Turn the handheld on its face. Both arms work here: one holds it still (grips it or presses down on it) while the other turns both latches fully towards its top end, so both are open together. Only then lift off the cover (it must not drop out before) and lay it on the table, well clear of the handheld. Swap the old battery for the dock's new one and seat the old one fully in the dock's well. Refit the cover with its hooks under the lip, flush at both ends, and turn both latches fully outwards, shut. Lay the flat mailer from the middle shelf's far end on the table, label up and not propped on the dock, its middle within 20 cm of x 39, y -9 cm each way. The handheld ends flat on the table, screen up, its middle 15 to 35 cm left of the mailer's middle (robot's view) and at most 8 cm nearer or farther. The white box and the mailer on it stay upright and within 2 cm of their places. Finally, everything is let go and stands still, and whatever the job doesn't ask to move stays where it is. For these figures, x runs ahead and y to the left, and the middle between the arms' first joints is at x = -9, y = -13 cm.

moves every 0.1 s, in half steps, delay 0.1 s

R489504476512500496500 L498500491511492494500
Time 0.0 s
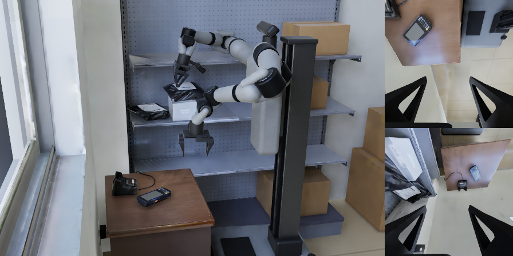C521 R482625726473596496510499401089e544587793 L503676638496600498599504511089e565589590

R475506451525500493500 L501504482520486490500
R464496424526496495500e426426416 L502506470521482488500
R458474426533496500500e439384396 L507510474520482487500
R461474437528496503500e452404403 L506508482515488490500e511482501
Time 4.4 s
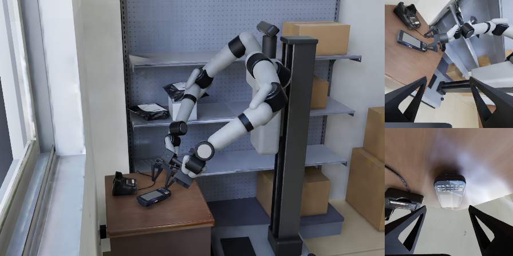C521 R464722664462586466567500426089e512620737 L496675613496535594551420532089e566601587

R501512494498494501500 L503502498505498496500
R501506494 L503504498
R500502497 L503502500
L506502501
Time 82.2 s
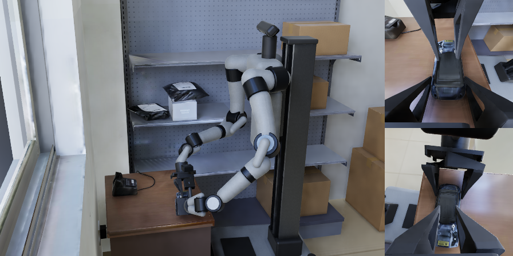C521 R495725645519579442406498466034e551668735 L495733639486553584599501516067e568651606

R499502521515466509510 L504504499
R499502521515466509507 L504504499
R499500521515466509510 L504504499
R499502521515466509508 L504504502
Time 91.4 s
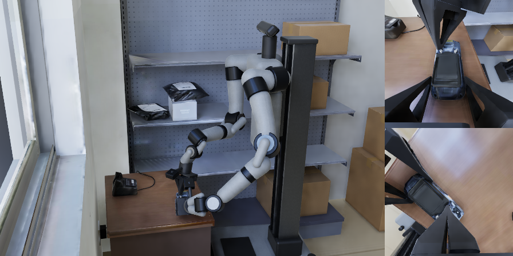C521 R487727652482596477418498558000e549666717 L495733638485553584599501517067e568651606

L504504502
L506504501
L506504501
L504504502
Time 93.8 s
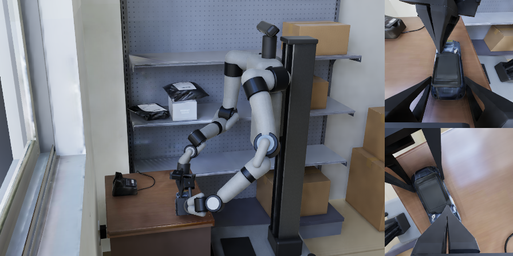C521 R488729651493593464402500518000e540661733 L495733638485553584599501517067e568651606

R512520521504462499500 L504504502
R512520521506462498500 L504504502
R509520521506462498500 L504504502
R509520521506462498500 L504504499
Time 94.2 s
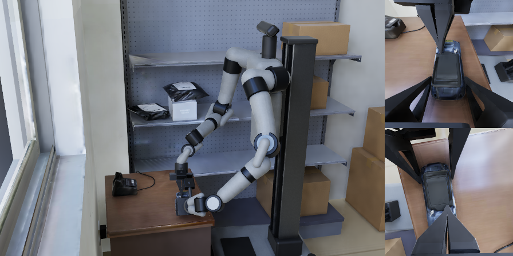C521 R489729651503593463401499490000e534656737 L495733638485553584599501517067e568651606

R509520521507464499500 L504504499
R506520521508464501500 L506504501
R508520519508462501500 L504504499
R508520519507462502500e487488503 L506504501
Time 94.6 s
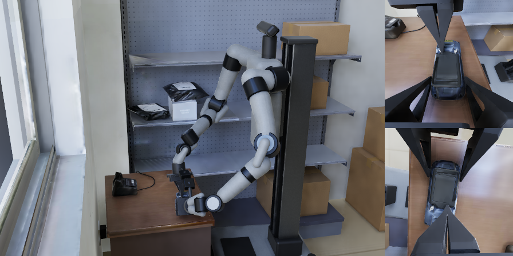C521 R489729652513593466407500463000e529651738 L495733638485553584599501517067e568651606

R508520519507464502500e489488499 L506504501
R508520519508464501500 L506504501
R506518518510464503500 L504504502
R506518518511464504500 L504504502
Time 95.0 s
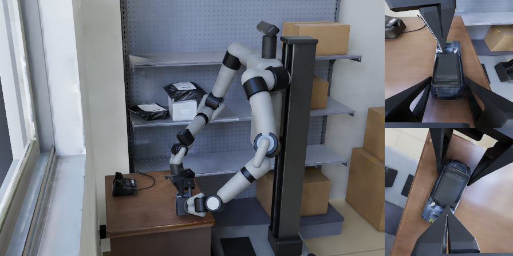C521 R490730652520594472420499440000e525648737 L495733638485553584599501517067e568651606

R506518518509464505500 L504504502
R505518519509462505500 L506504501
R504516515509462505500 L506504501
R503514513508462504500 L504504502
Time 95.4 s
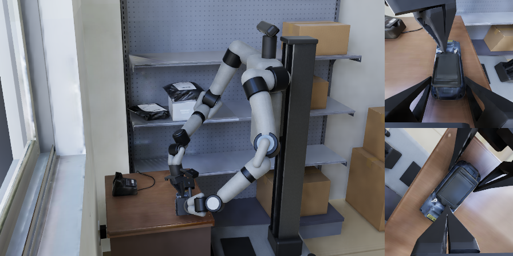C521 R490730653523596481440499420000e522644734 L495733638485553584599501517067e568651606

R500510510505478503500 L504504502
R498504504504496502500 L504504502
R499494498 L506504501
R497484492 L506504501
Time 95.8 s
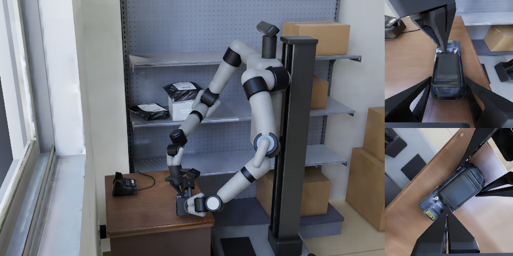C521 R490730653524596485447500415000e520642732 L495733638485553584599501517067e568651606

R496468498502498503500 L506504501
R494452505503494508500 L504504502
R477458510505484513533 L504504502
R463476521509478518533 L504504502
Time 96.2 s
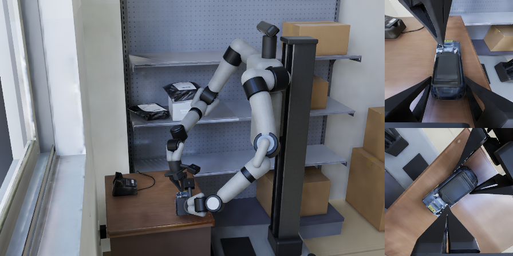C521 R488721652520597487451499413007e518639733 L495733638485553584599501517067e568651606

R474492518507484512524 L506504501
R477496510506486511534 L506504501
R474500513507482512530 L506504501
R472496509505482513518 L504504502
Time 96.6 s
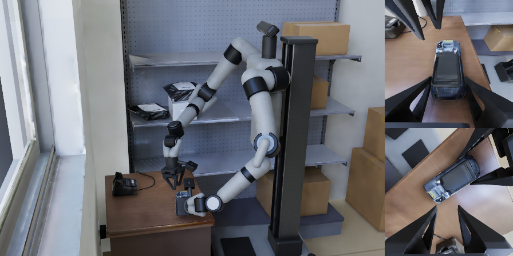C521 R482721656513599495462500408058e516636733 L495733638485553584599501517067e568651606

R483496501502488509500 L504504502
R488500501502490509529 L506504501
R487500503502490509529 L506504501
R487498503502492509517 L504504502
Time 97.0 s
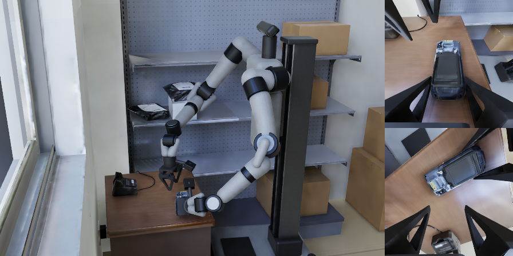C521 R479720657509600498469501405086e515634732 L495733638485553584599501517067e568651606

R486498501501492507500 L504504502
R487500500501490507500 L506504501
R486500501501492507500 L506504501
R487498500501492507500 L504504502
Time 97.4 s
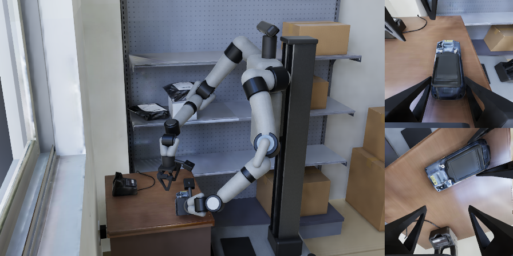C521 R476719658505600500474501404088e515633731 L495733638485553584599501517067e568651606

R493500498501494504500 L504504502
L506504501
Re502508503 L506504501
Re504508505 L504504502
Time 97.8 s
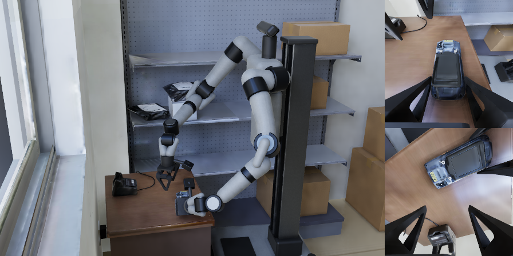C521 R475719658503600501476501403088e514632730 L495733638485553584599501517067e568651606

L504504502
L504504502
L506504501
L504504499
L506504501
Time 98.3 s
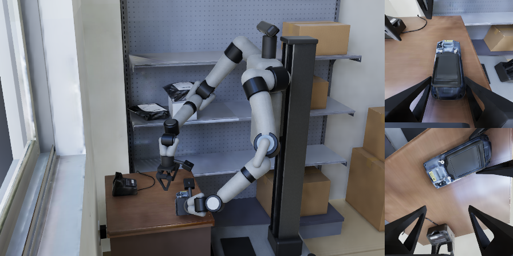C521 R475719658503600500476501403088e515633731 L495733638485553584599501517067e568651606

L506504501
L506504501
L504504502
L504504502
L506504501
R518504501496510495492 L506504501
R537512499495518491492 L506504501
R550518502496522485485 L504504502
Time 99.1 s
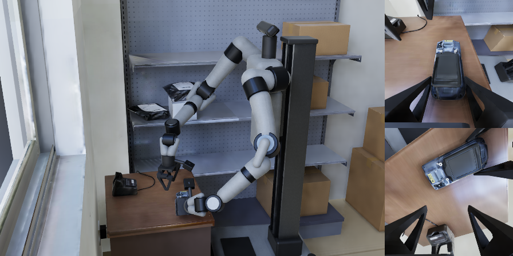C521 R478719656505600496471498404081e516635732 L495733638485553584599501517067e568651606

R552522505498522484485 L504504502
R552520502496522485485 L506504501
R551518501496522485485 L506504501
R551518501496522485485 L504504502
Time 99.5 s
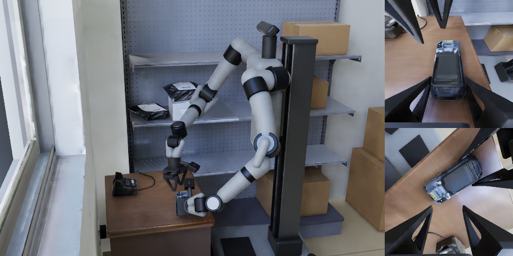C521 R487722655513599491456498410056e519639736 L495733638485553584599501517067e568651606

R546518500497520487485 L504504502
R534514501498512491485 L506504501
R528512501499510493485 L506504501
R526510500499510493485 L504504502
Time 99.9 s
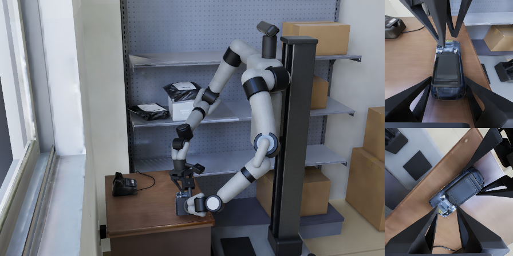C521 R493724655518598488447499415031e521643739 L495733638485553584599501517067e568651606

R526510497497510492485 L504504502
R523510500498508494485 L504504502
R517510502499506496488 L506504501
R512510499499504496491 L506504501
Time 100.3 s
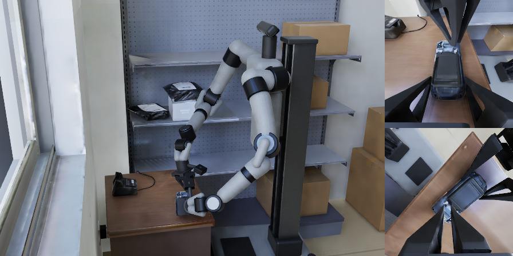C521 R497725655521597486443500418007e523644740 L495733638485553584599501517067e568651606

R508512497499504498494 L506504501
R505516496 L504504502
R503516500500504497500 L504504502
R503510500 L506504501
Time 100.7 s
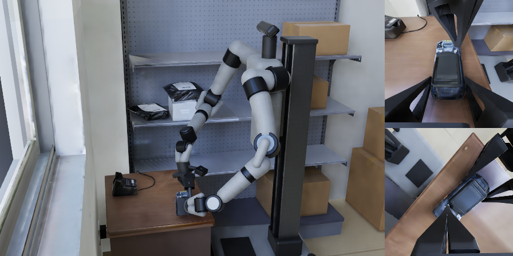C521 R498727655522596485442501419000e524645739 L495733638485553584599501517067e568651606

R502506499 L506504501
L506504501
L504504502
L504504502
